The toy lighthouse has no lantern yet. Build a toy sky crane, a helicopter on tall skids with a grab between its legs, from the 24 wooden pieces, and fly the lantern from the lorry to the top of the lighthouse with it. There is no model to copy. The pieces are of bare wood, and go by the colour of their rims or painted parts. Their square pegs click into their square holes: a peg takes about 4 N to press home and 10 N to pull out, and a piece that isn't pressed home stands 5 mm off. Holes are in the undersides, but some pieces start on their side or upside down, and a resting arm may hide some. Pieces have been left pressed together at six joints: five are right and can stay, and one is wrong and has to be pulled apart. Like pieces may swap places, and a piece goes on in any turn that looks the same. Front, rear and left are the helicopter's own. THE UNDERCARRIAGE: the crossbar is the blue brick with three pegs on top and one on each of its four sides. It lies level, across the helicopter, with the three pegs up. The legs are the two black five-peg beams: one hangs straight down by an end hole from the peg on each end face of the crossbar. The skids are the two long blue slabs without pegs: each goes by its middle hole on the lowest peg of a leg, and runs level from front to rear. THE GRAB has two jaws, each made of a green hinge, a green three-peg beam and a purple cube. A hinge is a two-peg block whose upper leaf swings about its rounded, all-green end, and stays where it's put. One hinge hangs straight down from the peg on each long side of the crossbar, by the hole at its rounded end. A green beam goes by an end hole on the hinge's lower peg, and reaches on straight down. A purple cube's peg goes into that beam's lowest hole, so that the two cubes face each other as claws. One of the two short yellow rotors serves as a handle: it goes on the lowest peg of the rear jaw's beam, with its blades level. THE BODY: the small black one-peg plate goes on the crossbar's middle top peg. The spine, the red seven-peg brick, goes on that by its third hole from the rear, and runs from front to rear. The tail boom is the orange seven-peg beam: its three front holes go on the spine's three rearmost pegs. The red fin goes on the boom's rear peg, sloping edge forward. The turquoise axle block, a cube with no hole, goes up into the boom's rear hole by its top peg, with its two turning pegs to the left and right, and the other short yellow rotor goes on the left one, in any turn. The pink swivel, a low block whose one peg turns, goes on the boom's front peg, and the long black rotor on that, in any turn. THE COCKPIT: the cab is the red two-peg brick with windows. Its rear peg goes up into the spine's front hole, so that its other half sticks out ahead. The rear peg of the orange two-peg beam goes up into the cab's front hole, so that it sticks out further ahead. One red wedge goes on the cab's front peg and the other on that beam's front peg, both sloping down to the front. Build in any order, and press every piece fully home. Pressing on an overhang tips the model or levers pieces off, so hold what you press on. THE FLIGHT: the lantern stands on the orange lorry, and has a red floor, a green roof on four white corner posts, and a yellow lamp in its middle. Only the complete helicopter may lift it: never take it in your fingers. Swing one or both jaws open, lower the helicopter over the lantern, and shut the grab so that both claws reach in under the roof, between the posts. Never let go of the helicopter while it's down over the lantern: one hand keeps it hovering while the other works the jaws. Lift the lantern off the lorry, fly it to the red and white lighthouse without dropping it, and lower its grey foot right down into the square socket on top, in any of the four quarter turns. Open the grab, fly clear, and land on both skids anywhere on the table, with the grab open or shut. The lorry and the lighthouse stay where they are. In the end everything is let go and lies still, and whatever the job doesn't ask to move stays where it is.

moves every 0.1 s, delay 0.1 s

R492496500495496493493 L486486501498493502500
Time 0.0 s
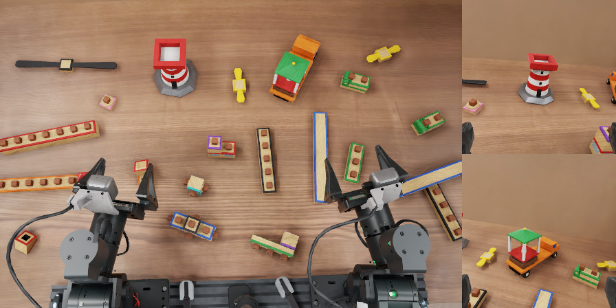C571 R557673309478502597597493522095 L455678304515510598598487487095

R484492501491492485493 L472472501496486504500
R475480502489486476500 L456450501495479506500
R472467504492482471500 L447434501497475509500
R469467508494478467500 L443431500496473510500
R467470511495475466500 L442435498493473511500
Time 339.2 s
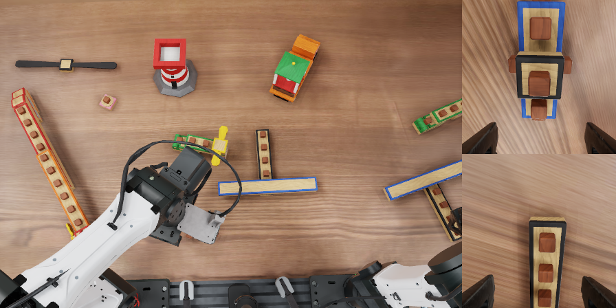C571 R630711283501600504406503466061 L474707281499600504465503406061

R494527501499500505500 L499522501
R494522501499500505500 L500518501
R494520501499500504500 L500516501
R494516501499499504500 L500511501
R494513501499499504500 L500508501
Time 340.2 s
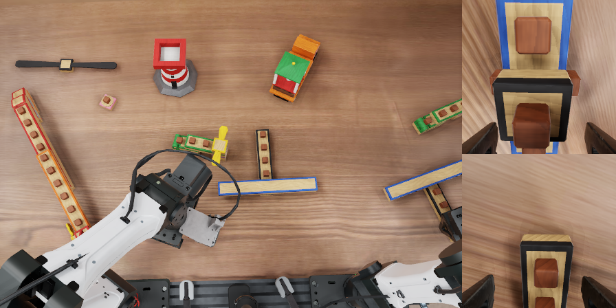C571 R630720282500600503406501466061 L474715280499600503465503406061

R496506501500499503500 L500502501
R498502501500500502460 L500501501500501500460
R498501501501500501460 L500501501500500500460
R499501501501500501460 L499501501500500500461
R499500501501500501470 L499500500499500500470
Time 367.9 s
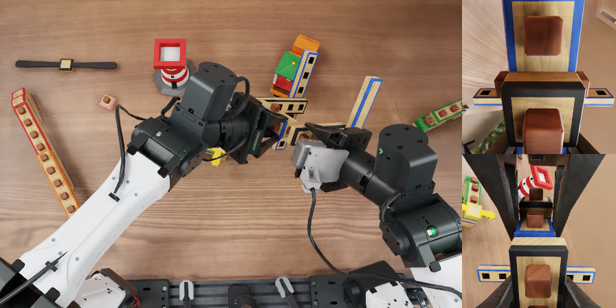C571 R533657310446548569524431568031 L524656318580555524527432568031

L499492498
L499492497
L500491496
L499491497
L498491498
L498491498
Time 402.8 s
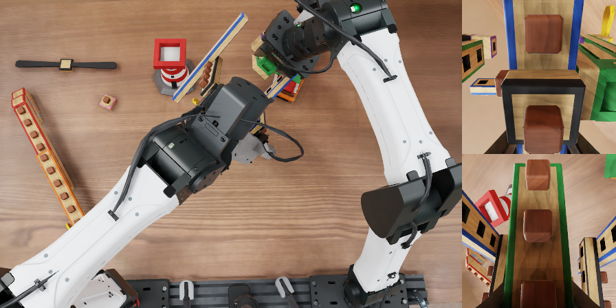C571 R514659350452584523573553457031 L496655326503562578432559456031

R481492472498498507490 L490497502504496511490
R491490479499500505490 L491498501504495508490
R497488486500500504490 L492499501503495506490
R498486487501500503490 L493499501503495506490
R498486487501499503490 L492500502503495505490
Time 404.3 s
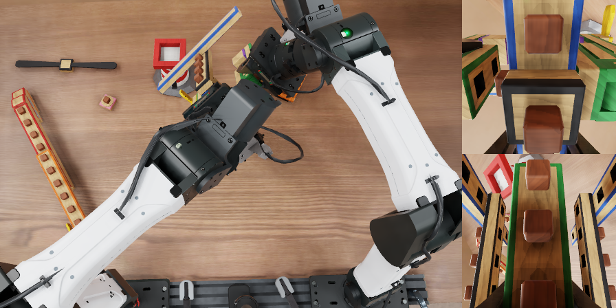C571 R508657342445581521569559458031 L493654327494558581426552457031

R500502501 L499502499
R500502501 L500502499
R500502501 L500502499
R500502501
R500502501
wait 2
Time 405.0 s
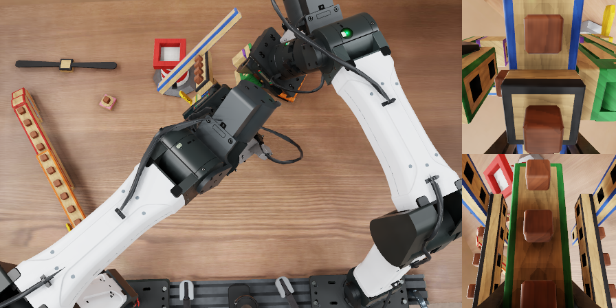C571 R508657342445581521569559458031 L493655327494559581426552457031

hold
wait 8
R498502497
R497504493500499499490
R496505492
R496502494
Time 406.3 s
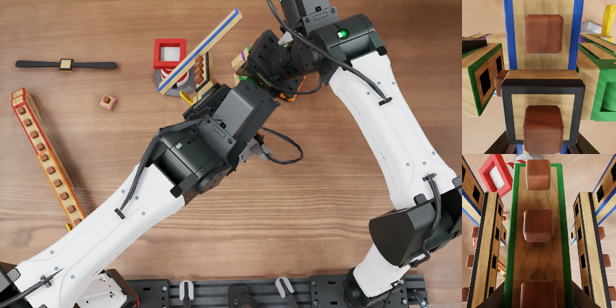C571 R507659341445581519570557458031 L493655327494559581426552457031

R498498497
R500496497
R501496498
R500495497
R500496497
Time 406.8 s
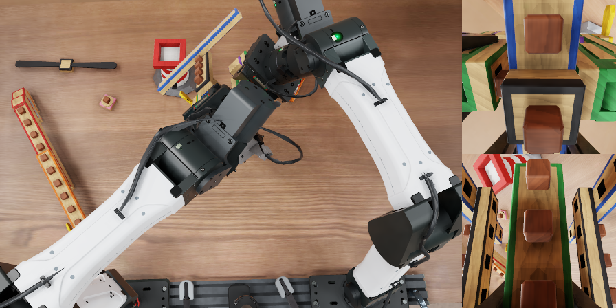C571 R506660340445582518571557458031 L493655327494559581426552457031

R498496496
R499495495
R499493495
R498493494
R498493494
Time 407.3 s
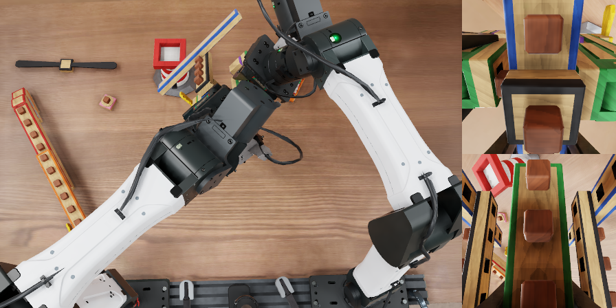C571 R506661341446582519571556457031 L493655327494559581426552457031

R498493494
R498494495
R498495496
R499498498
hold
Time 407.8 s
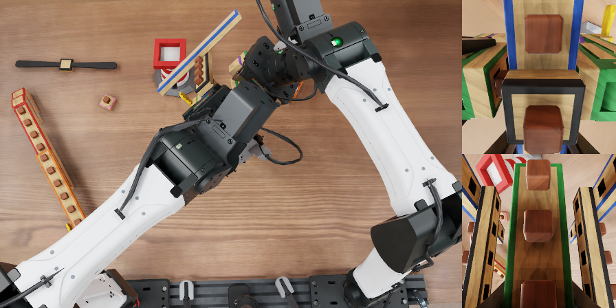C571 R506660339446582520571557458031 L493655327494559580426552457031

R501499501
R502498502
R502498502
R502498502
R501498502
R501498501
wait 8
R493504495498499501490 L501498500
R486510490496497501490 L502497500501500498490
R481514483493495502490 L504495500501500497490
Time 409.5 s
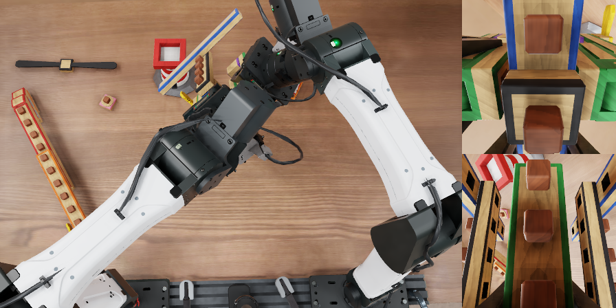C571 R505660339445581519570558458031 L493654327494559581427552457031

R476519477490493503490 L506494500501501496490
R477519477490493503490 L506494500501501496490
R480517479491493502490 L507494500501501496490
R482515480492494502490 L507494501501501496490
R482515481492494502490 L507494501502501496490
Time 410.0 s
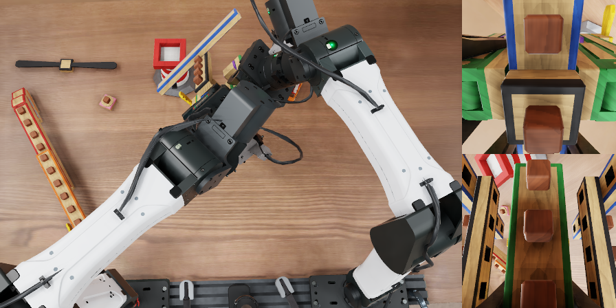C571 R503661338444581518570558458031 L493654327494559581426552456031

R491510489495497501490 L505496501501501497490
R499505498499500499490 L503499501500501499490
R505501503501502498490 L500502500500500500490
R511498507503504497490 L498504500499500502490
R510498507503503497490 L498504500
R510498507503503497490 L498504500
R509498506503503497490 L498504500
R509498506503503498490 L498504500
R509498506503503497490 L498504500
R508498505502503498490 L498504500
R507499505502502498490 L498504500
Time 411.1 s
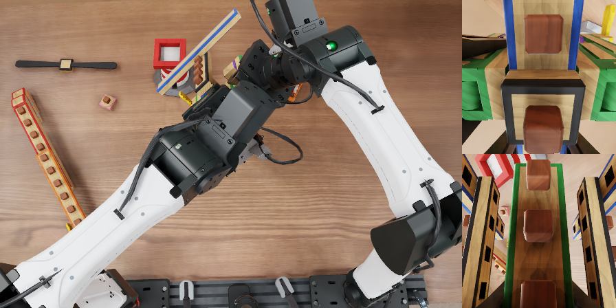C571 R504660338444581519570558458031 L493654327494559581427552456031

R506498504 L498504499
R505499504 L499504499
R505499504 L499504499
R505499504 L498504499
R505499504 L498504500
R505499504 L498504499
R505499504 L499504499
R504499503 L499504499
R504499503 L498504499
R504499504 L498504499
R504499504501502499519 L498504499
R503499504501502499519 L499504499
R503499503501501499516 L499504499
R491500496499497501500 L500502501
R486500493499496503500 L500501502
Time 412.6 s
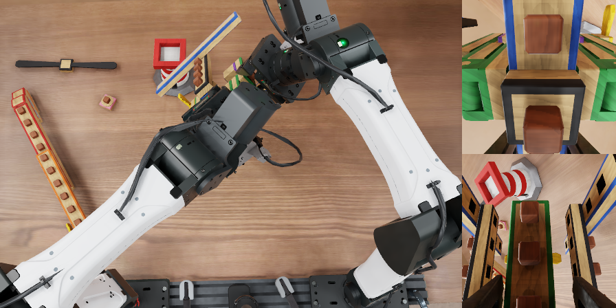C571 R509660342449582524570557456048 L493655326493560580425550456031

R487501493498496503500 L501501501
R493496491497496503500 L501498502501500498490
R501489490496497503500 L502496502502499498490
R510480489498497502500 L500501503496497495490
R515474491 L498505504490494492490
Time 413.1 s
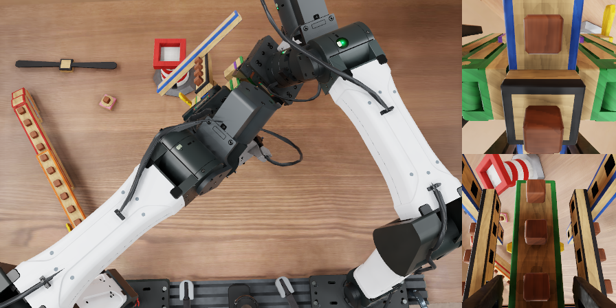C571 R508658338447582521571557457048 L493655327493559580426551456031

R522474491504496499500 L498509504483490488490
R524474490509494497500 L502506505482487483490
R526483486517488491500 L504503502481484479490
R529492485522484486500 L505503499481482478490
R534506483525482480500 L504508497480480478490
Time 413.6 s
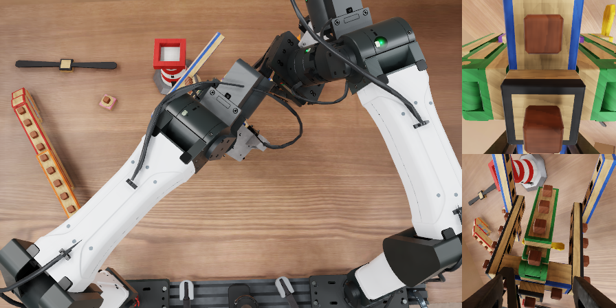C571 R515647333447581525575559470048 L489660326487578562436541435031

R537518485526481475500 L504512495479479478490
R539526485525480471500 L504518492479478480490
R541528484524480468500 L505521490478477481490
R541529484522481467500 L505522488478476482490
R541530485521482467500 L505522486478475482490
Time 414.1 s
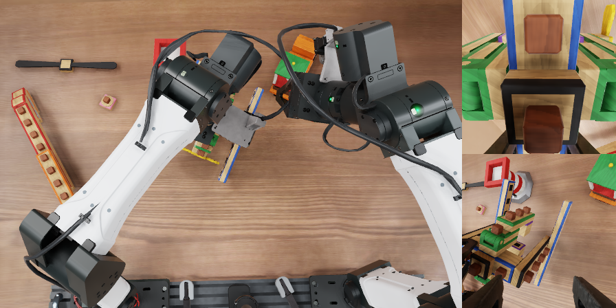C571 R527648325460580545591540511048 L487667323487593535463528412031

R538530487518484468500 L506519485479475483490
R535531488515486469500 L507517485479474484490
R525526494508491477500 L509517486482478485490
R516521498502495485500 L510519488484481487490
R509518502499499492500 L509519489488487489490
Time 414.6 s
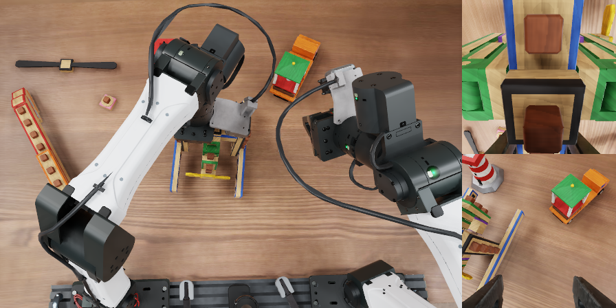C571 R538654318474576560594505534048 L486675320491599512492511401031

R506518502497500495500 L509524489489491491490
R506517501496501496500 L507522490490494493490
R505516501496502497500 L507517490491496494490
R504513501497502498500 L507513491493497494490
R502510501497501499500 L507513491493497494490
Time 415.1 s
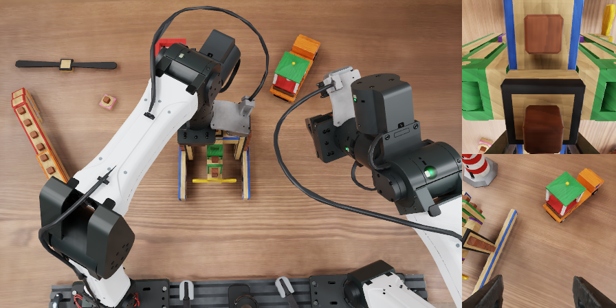C571 R540656319477577560593500536048 L487681320493600507500507400031

R501506501 L506512490493497494490
R500504501 L506513490493498495490
R499502500 L507512490493498495490
L507512490493498495490
L508511490493498495490
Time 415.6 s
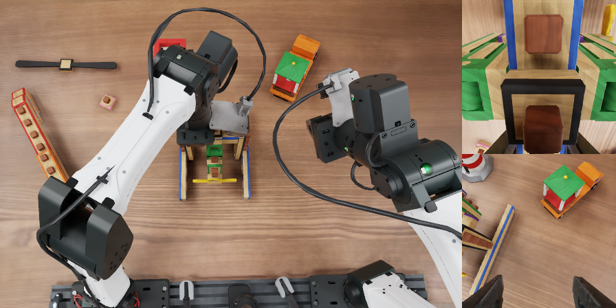C571 R540658319479578558594499535049 L486682320494600507501507400031

L508511490493499496490
L508511490493499496490
L508511490493498496490
L507511491493498496490
L507510491493498496490
L507510491493498496490
L507510491493499496519
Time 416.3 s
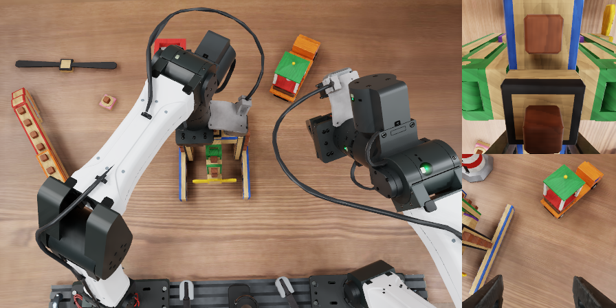C571 R540658319479579558594499535049 L486682320495600507502507400031

L507510491493499496519
L508509491494499496516
L505505494496500498500
L504503496497500499500
L503502497
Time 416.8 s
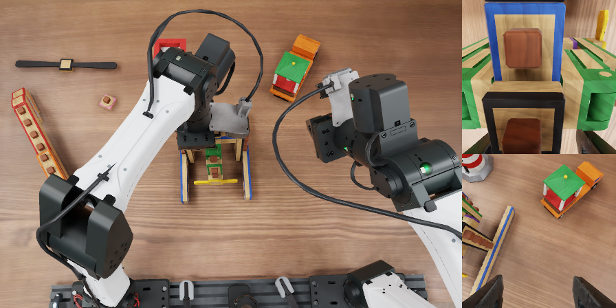C571 R540658319479579558594499535049 L487684318498600503504503400049

L500487501502502501500
L498471505506503503500
L498458507507502503500
L497451508508501502500
L488459513508495501512
